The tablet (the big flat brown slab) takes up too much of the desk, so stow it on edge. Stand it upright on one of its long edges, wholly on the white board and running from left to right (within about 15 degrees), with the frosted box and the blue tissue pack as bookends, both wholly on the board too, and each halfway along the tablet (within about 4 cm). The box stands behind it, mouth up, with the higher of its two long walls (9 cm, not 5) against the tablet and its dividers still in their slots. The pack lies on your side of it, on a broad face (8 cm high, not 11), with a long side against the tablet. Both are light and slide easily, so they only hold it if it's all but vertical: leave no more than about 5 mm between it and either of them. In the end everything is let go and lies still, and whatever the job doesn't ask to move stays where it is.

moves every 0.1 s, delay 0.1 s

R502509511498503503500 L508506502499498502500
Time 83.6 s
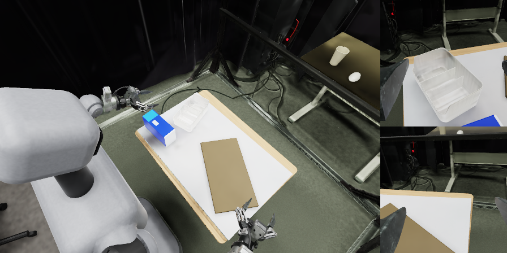C556 R567703297556529578581499442088e451711192 L457699428586526545545505411089e331710336

R505518521497506505500 L515512503497496503500
R504524538496508507500e537503500 L526517502496494504495e504501530
R505529545495510509500e564488487 L531521503496493505495e507502539
R501535552493509510500 L536525500495493507492
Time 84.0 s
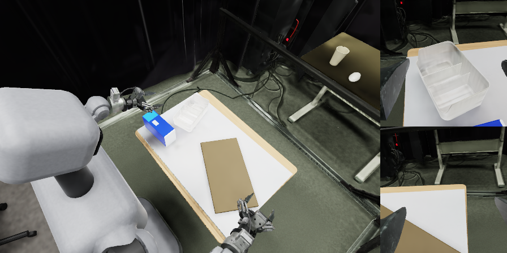C556 R571711304563538568573503431088e460713195 L463705431580533551553504415087e333711345

R502539553493509510500 L538526502494492507494
R503539554493509510500e580509538 L538527502495493507492e518486572
R504536554493509510500e569515555 L537529503495493507495
R507532552494510509500 L537529504495492507493
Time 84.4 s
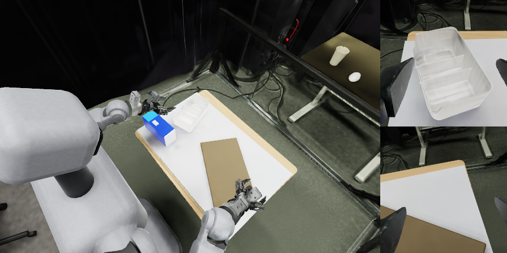C556 R573728322566554553559506420088e489714202 L477716433569544558563503422078e340709368

R507532553495510509500 L538527505494492507495e552504550
R506533554495511510500e527521581 L538527505494492507492e556505543
R508534553494511510500e523512581 L537525508496491508494
R509533552494511510500 L538527506495491507492
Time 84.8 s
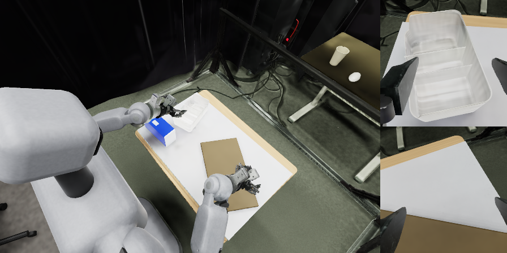C556 R576744342564569534542505409088e503723235 L492729435553557562574504433069e363712386

R508535550495512510500 L538527506494491507495e563511514
R507535550495512511500e515491573 L533526508495491507494e557505511
R508535548494512511500e519481570 L531523508496492506500
R511526539494510507500 L524520505496494505495
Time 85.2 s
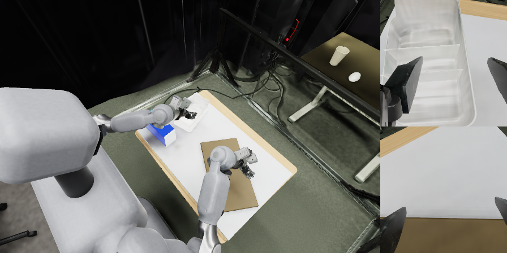C556 R578757358558579520527504404088e507723261 L504738437542565564580506441064e384716390

R507523533495508507500 L519516504496495504500e529493510
R505516520496506505500e514481530 L511510504498496502500e516486516
R504509513498504503500e518481515 L506504505
R506502503 L501503503
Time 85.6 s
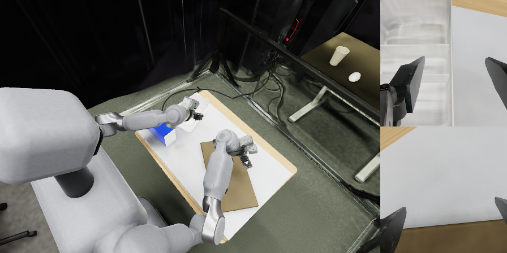C556 R579766370552585509517501401088e511716279 L511744438535569563584507446060e395715393

R503500500 L500501502e502495505
Le502495505
hold
hold
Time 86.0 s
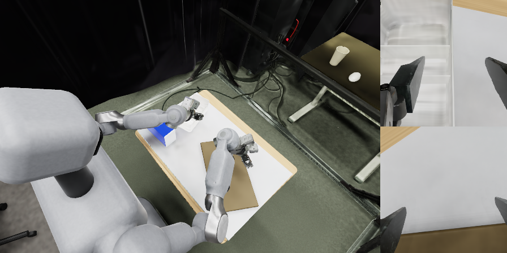C556 R580766370552585508516500401088e514714280 L511744439535569563584507446060e395714394

hold
R502513500 L502509505500500501485
R503526500 L504517508500500501485
R500532497 L504522511500499501478e500489512
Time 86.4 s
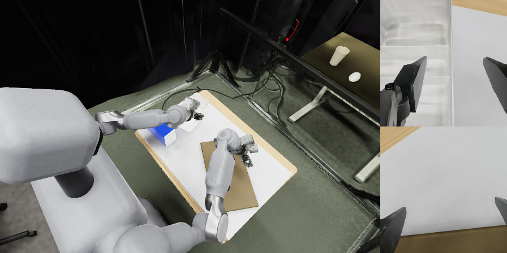C556 R581768371553585509516501401088e514714280 L512746440535569563584508446053e396713395

R496531496e506498493 L505524511500499500485e500486514
R488519498499498500500e508497491 L504521513501500501483
R485506497498496499500 L504521511500500501489
R474500502500494499500 L503515508500500500490
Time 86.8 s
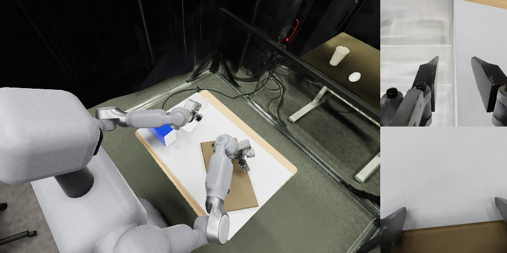C556 R578778370552585509517500401088e515714277 L514755444534570563584508446031e396710398

R466501503500492500500 L503511505500500500494e502491508
R459504502500490501500e500505482 L502506501500500500474e502488511
R455505501500489501500e502504480 L500501503501500501477
R454506498499488501500 L500499501501500501486
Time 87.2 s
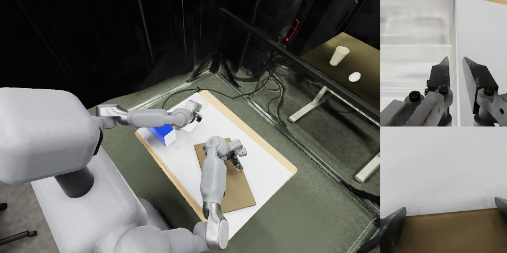C556 R567776371552584515527500404088e514716272 L515759446534570563584507446009e397707400

R453507497499488501500
R453508494499488501500 Le500492506
R452509493498488501500 Le500491508
R452509491498488502500e501502481 L500497500
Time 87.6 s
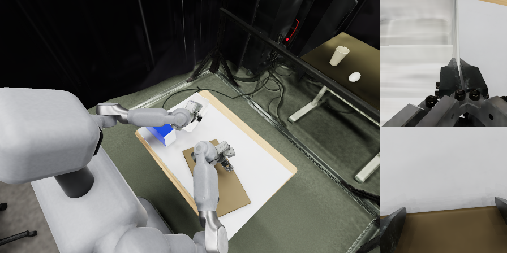C556 R552775371550583523541500409088e514718265 L515758446534569563584508446003e397706402

R453509489498488502500e503500480 L500493500
R453509486498488502500 L500491500
R452510485498488502500 L501488501
R454511485498489502500 L501488502e500488510
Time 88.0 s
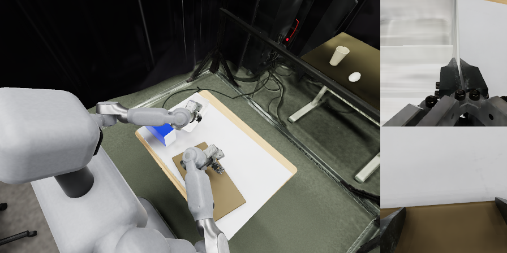C556 R537775368547583530554500416089e515719258 L515758445534570563584509446003e397704403

R458511485499490502500 L501489502e499486511
R468511488498493502500 L500491503
R477511490498495502500e506496493 L500494501
R484511493498497503500e506495497 L500496501
